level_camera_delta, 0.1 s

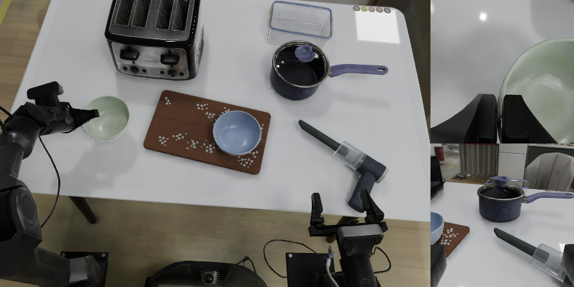R 285 697 173, -6 13 99, 100 -4 6, 87. L -341 774 401, 10 86 50, 97 -20 14, 3. Camera 873, 2 92 40, 100 -2 0

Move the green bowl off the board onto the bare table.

R500500500 L481531488496495497497
